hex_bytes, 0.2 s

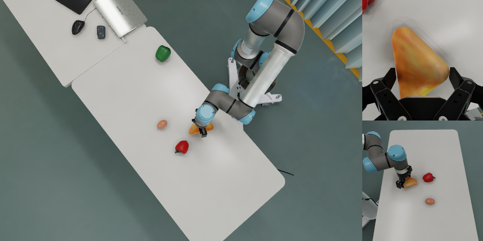R 117 1378 231, 0 100 0, -21 0 98, 89. Camera 1413, 1 98 18, 100 -1 0

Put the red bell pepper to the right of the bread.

92771D70A7F97FD5CE000
